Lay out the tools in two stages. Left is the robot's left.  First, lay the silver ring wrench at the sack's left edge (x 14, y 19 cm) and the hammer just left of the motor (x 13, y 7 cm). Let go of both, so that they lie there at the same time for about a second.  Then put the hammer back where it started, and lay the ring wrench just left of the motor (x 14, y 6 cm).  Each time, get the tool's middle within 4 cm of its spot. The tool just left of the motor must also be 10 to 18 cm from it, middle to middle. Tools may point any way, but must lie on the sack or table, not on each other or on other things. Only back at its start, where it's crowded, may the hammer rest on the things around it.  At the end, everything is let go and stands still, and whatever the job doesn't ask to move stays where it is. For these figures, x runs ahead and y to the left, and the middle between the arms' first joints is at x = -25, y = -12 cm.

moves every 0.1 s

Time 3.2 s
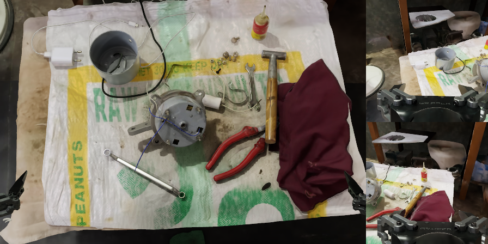C572 R581702301476558578596499530104e573664154 L419701301522556580597499474104e431669155

R498502504500500500460 L507505499500502501460
R496505507499500500460 L514509497499504502460
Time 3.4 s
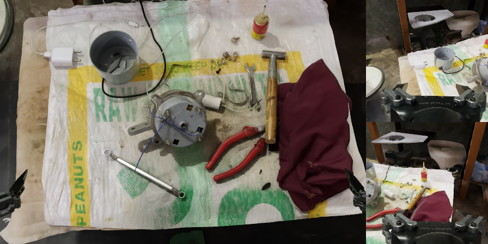C572 R580702302476558578596499530084e574664155 L421702301523556580596500472086e430668155

R493510514498502500460e521501508 L525517494496512507460e468478493
R491514519497503500464e526504513 L534522493495519511461e449474498
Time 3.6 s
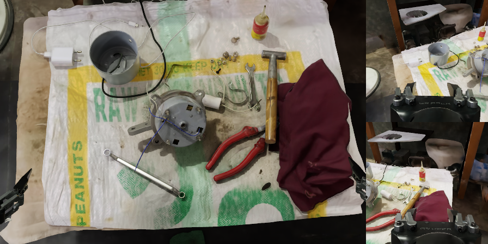C572 R580705305479560577596499527057e577666157 L426706300527560576593506463058e423664155

R483519524495503500476 L538525491494523513473
R482521531494505500487 L537525491494524513485
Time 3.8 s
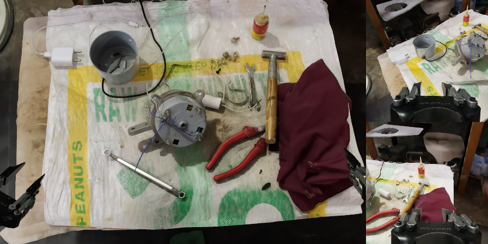C572 R577708310482562576597500523040e585667163 L433711298532566568584513448039e412660157

R479521535493505500500e599478552 L537523491494525513500
R479529532490505498500e603473573 L537523492494524513500
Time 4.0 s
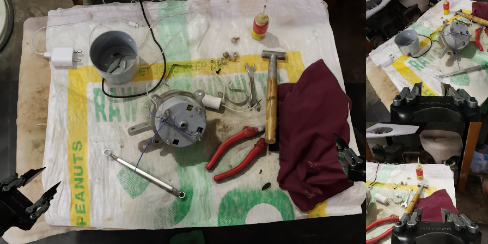C572 R573712318485565574598502519038e602664173 L440716296536572559572518433038e401658163

R478533533489505498500e578488587 L537524492494524514500
R479532536490505498500e550503591 L538523492494525514500
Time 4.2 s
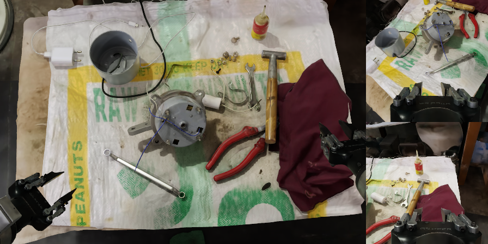C572 R569719324488571569599503514038e616663190 L447721294537579549558522421038e390657172

R481528537492505498500 L538522492494525513500
R482525537493505499500 L536522492494524513500
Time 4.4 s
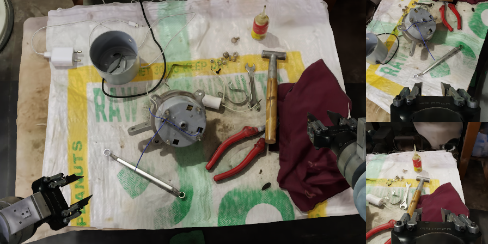C572 R565724331492575565600503510038e620667205 L454726292537584539541523412038e382658185

R481524538493505499500e498518570 L537524493494524513500
R483524538494505499500e492517566 L539526495494524513500
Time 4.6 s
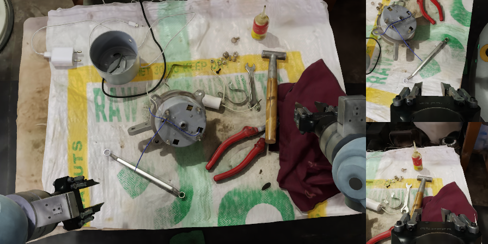C572 R561729338494579561600503506038e619671219 L460732290533590528522522405038e382666197

R484524539494506499500 L543523501494523512500e532558558
R484526538493507499500 L539522505494524513500e520538574
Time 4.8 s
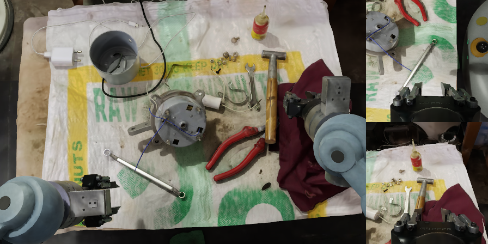C572 R558734346497582558600503501038e615675230 L468737290528594519503518402038e388677209

R484525536492506499500e477512558 L534521509495524513500
R487524534492506499500e478506555 L528521511495524513500
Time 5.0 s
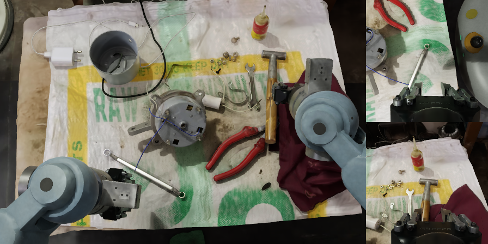C572 R555739352500585553600502496038e610678241 L475741291522597510485514402038e391681226

R492519530494506498500 L524521514494524514500
R493517524495505499500 L521520518494524514500
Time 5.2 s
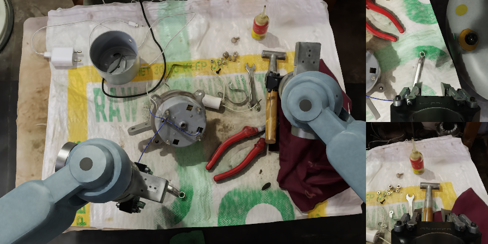C572 R553743358503587549600501492038e605679249 L481745293514599502467507406038e394680244

R495513516496503499500e493495526 L510517524497519513500
R498509512e503487522 L508515525498514510500
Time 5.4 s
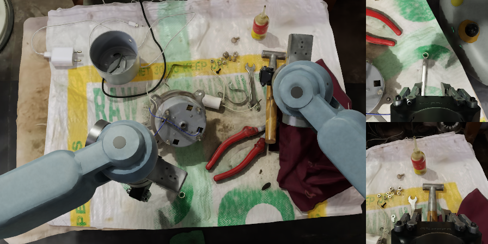C572 R551745361503588547600501491038e604678254 L483749298507600499455502411038e397675260

R502505509 L505511516498507505500
R501505505 L502507511
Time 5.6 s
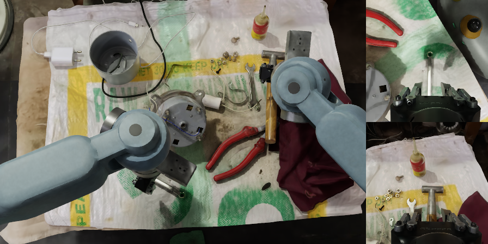C572 R552746362504588547600500490038e604677256 L484750301504600498452500412038e400673265

R500503502e505492507 L500504504
R499501501e506492506 Le499495505
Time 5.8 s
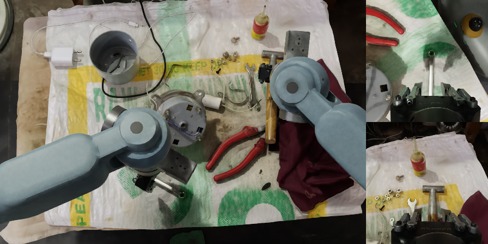C572 R551747363504588547600500490038e605676257 L485751301504600498452500412038e400673266

R502499502 Le498495505
R500500501
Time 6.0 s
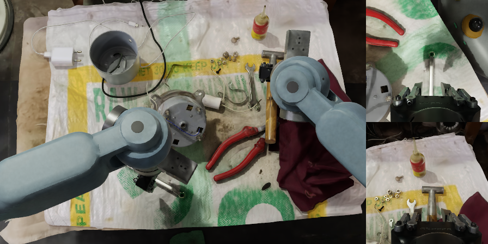C572 R551746363504588547600500490038e605675258 L485751301504600498451500413038e400672267

hold
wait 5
R501508501 L501506499
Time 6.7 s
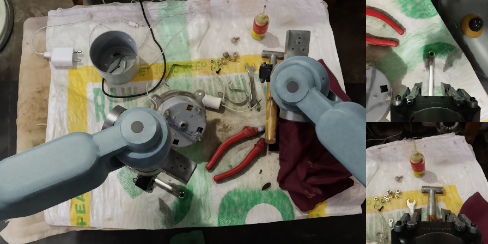C572 R551747363504588547600500490038e605675258 L485751301504600498452500412038e400673267

R502516502 L501512499
R503521502e505491507 L502515497
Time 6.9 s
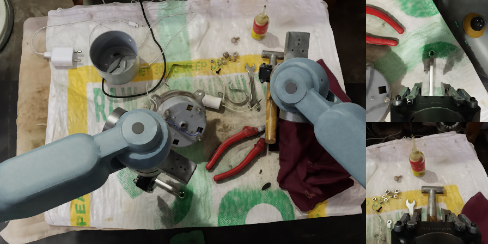C572 R551750364504588547600501490038e605675259 L485754301504600498452500412038e400673266

R502522502500499500500e506489510 L503515497
R505516503 L502512497e501498503
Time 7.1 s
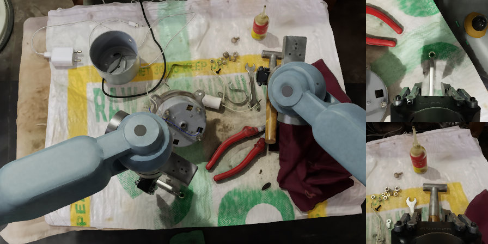C572 R551754364503588547600501491038e606673260 L485756301504600498452500412038e401674266

R506512502 L501509498e499496505
R503507501e503491508 L499506500
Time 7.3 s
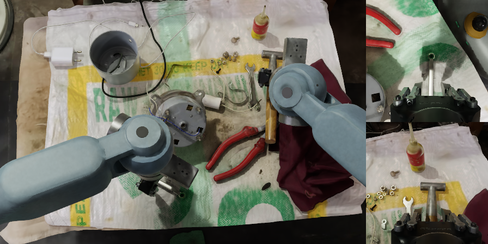C572 R552757364503588547600501491038e606672261 L485758301504600498452500413038e401673267

R500505501e504489510 L500505500
R503502502 L501503499
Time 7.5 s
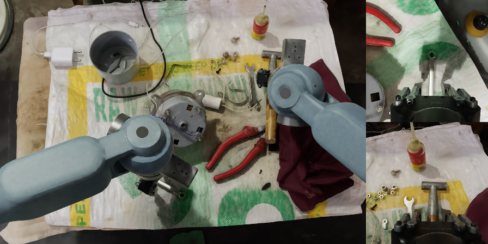C572 R551757365503588547600501492038e607670263 L485759301503600498452500412038e401673267

R503501501 L502501499
R502500500 L502500499
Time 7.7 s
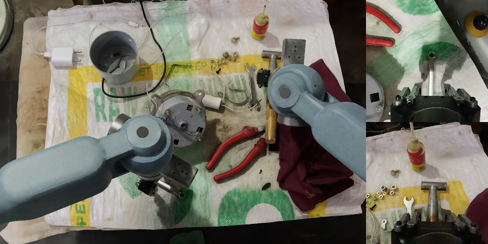C572 R552758365503588547600501492038e607670263 L485759301503600498452500412038e401673267

L502500499
hold
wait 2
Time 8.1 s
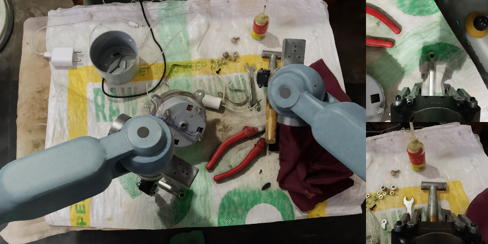C572 R552758365503588547600501491038e607670263 L485759301504600498452500412038e401673267

hold
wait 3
R500500500500500500462 L500500500500501500463
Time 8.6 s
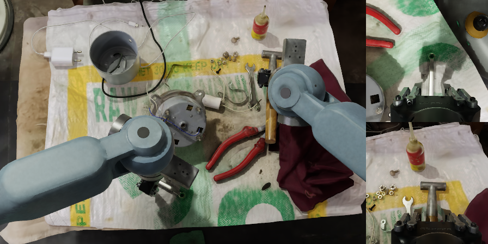C572 R552758365504588547600501491032e607670263 L486759300504600498451500413032e401673267

R500500500500500500462 L500500500500501500463
R500500500500500500474 L499500500500500500475
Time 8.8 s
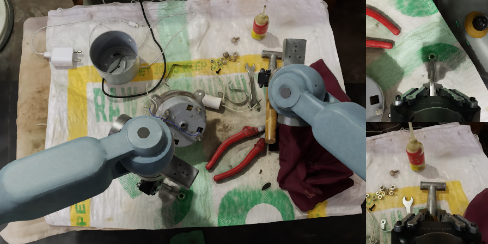C572 R552758365504588547600501491022e607670263 L486759300504600498451500413009e401673267

R500500500500500500479 L499500500501500500492
R500500500500500500479 L499500500501500500492
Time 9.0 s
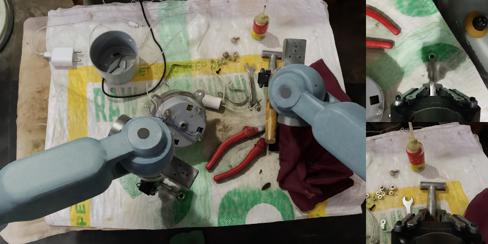C572 R552758365504588547600501491022e607670263 L486759300504600498451500413010e401673267

R500500500500500500479 L500500500500500500492
R500493500 L497494498
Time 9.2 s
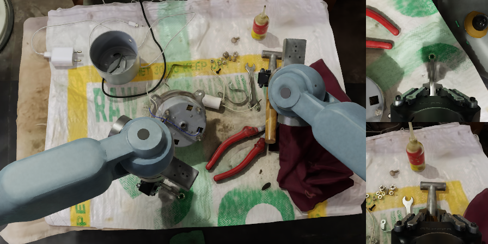C572 R552757364504588547600500491022e607670263 L485759300504600498450500413010e401673266

R499485499 L495489496
R497465501 L486489484
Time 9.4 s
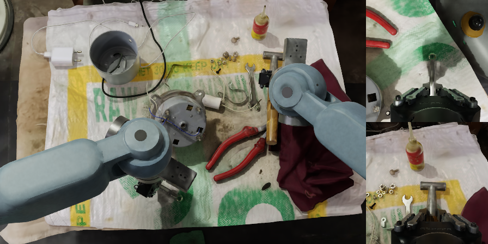C572 R552754363504589546600500491022e608669263 L484757298503600498451500413010e399672265

R494449503e512480509 L478491474
R485436502502497501490e513476512 L460495480
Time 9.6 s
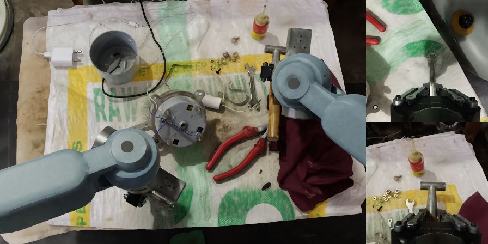C572 R552744363504589546600500491022e611665265 L478756293503600498450500413010e393670261

R478431499502494500490 L450496493
R461438492502490501490 L444497512501502500492
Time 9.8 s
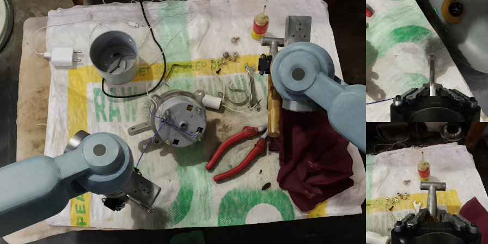C572 R547732362502589546600500496022e612662267 L467756293504600497449500414010e385665256

R452444490503489501490 L447497523501506500492
R441461484502489501490e488490524 L445497529501514500492
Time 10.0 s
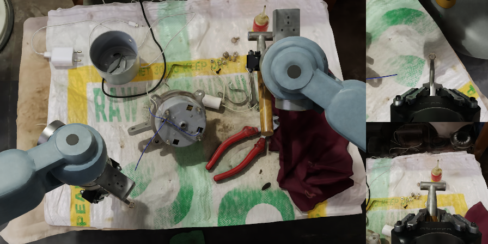C572 R537722359499588547600500503022e610660271 L457755297504600497442500418010e380660253

R434472483502490502490e481492529 L443496529501520501492
R433486479502490501490 L441494526501520501492e479467494
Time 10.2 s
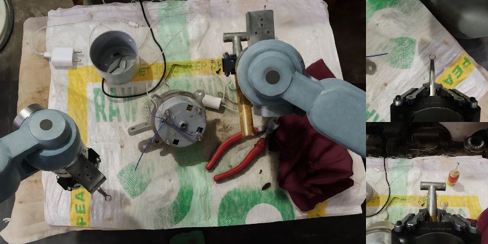C572 R524718355495588547600501509022e606659276 L445755302503600497430500429010e375654251

R432493479502491500490 L442493523501520500492e481468492
R432497477501491500490 L447496519500517501492
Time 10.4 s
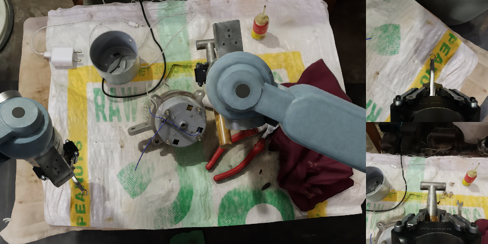C572 R511717351492588548599500515022e599662281 L434753306503600496420500440010e372648249

R432497479501492501490e460501528 L454500517500514501492
R433497480501492501490e459496528 L468506513501510500492
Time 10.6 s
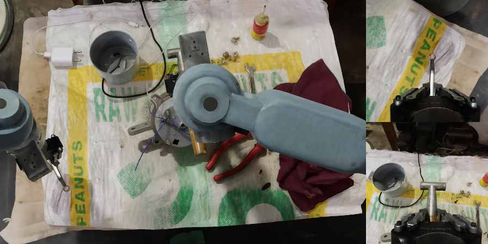C572 R497717346489587547598501521022e590662286 L427754309503600496414500449010e370645248

R435498480501492500490 L476510509501505501492
R435501480501492500490 L490511503
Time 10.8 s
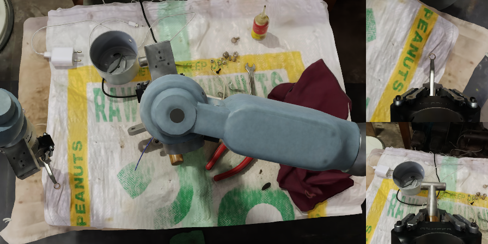C572 R486717343487587547597501525022e584663290 L423755310502600497413500451010e370644248

R435504480501492500490 L496510501
R438515481501492500490e454496516 L500508500
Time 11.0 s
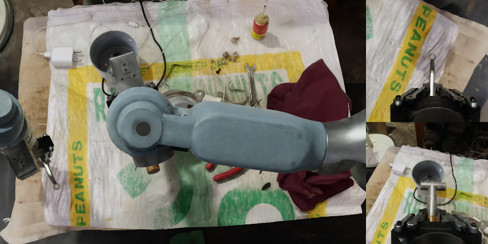C572 R470719337483587546595501532022e571664293 L422758310502600497413500451010e370645248

R441525482501491500490e457494513 L499506501
R453540487502490499490 L500503501
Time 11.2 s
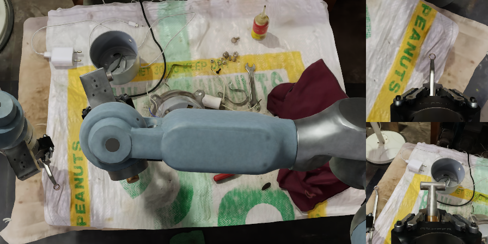C572 R460723334481587546593501537022e564663295 L422759310502600497413500451010e370646248

R460550488501491500490
R476560491500494499490
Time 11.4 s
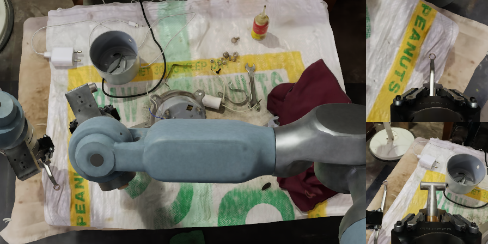C572 R450735332476586545589501545022e558666294 L422759310502600496413500451010e371646248

R485561494500496499490e484515490
R495550498
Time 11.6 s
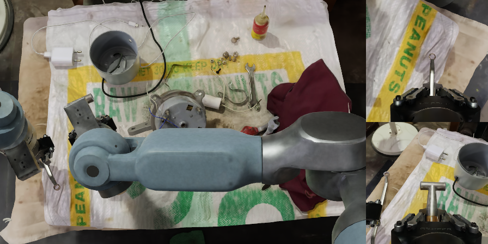C572 R448747331476586545588501547022e555669292 L422759310502600497413500451010e371646248

R498538499
R497523501
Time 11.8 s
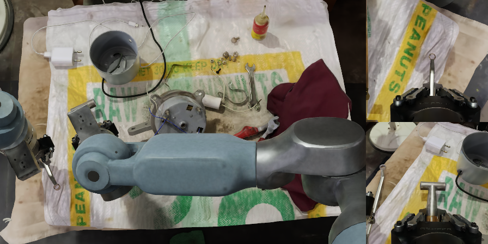C572 R448754331476586545588500547022e554671290 L422759311502600497413500451010e371646248

R497516500
R497509501
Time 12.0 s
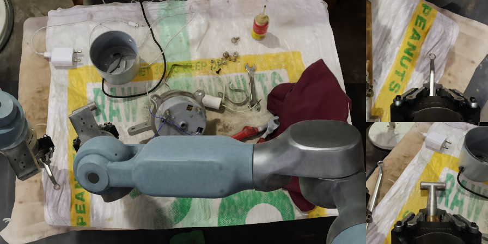C572 R448757331476586545588500547022e553672290 L422759311502600497413500451010e371646248

R497507500e498507494
R497503499e499506495
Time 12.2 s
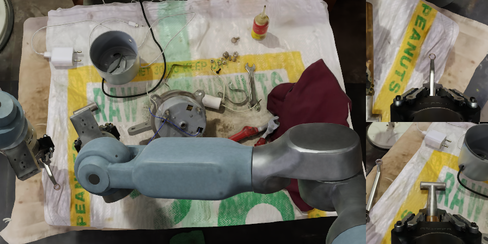C572 R448758331477586545588500547022e553673289 L422759311502600497413500451010e371646248

R496500498
R497498499
